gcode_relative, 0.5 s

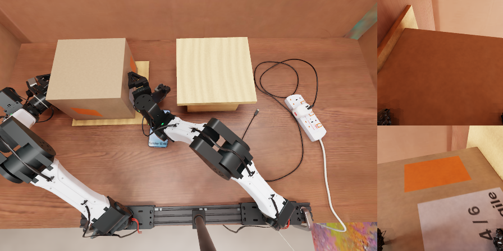R 475 224 92, 86 49 -17, -22 4 -98, 93. L 487 491 89, 81 -55 -20, 21 -5 98, 93. Camera 65 30 784, 32 -1 -95, -3 -100 0

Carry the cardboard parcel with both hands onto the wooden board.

T1 G91 G1 X-1.7 Y-9.5 Z17.4 A0.2 B0.0 C0.3 S92.8
T2 G91 G1 X0.9 Y16.5 Z22.0 A0.3 B0.0 C1.2 S92.8
